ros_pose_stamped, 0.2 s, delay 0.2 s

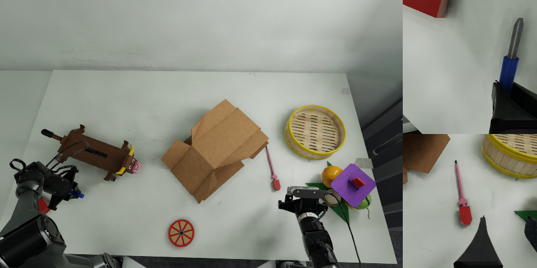R 250 -327 93, 75 -9 -66, -4 -100 9, 49. L 239 451 45, -3 -9 -100, 95 -32 0, 13. Camera 62 -21 943, 42 2 -91, 2 -100 -2
right_pose: {position: {x: 0.2504, y: -0.3272, z: 0.0933}, orientation: {x: 0.911, y: 0.001, z: 0.409, w: 0.050}}
right_gripper: {position: 0.0486}
left_pose: {position: {x: 0.2387, y: 0.4510, z: 0.0449}, orientation: {x: 0.810, y: 0.584, z: -0.039, w: 0.028}}
left_gripper: {position: 0.0135}

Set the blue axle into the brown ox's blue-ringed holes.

right_pose: {position: {x: 0.2574, y: -0.3022, z: 0.0780}, orientation: {x: 0.904, y: 0.059, z: 0.424, w: 0.007}}
right_gripper: {position: 0.0479}
left_pose: {position: {x: 0.2462, y: 0.4500, z: 0.0487}, orientation: {x: 0.904, y: 0.426, z: -0.041, w: 0.016}}
left_gripper: {position: 0.0000}
